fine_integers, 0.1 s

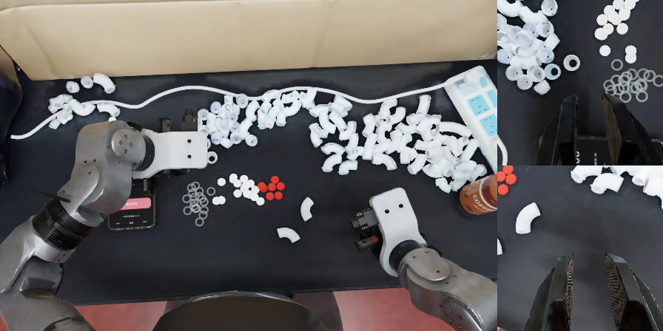R 188 -184 63, 56 23 -79, 33 -94 -3, 23. L 279 91 90, 10 -41 -90, -99 -1 -11, 17. Camera 107 -3 766, 24 0 -97, -3 -100 -1
18752,-18374,6347,-28139,-4689,-9424,2267,27925,9106,8967,20078,-20437,5522,1727

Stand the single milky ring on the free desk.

19462,-19115,7066,-28064,-4777,-9959,2208,29153,7094,5590,18824,-22761,2022,844
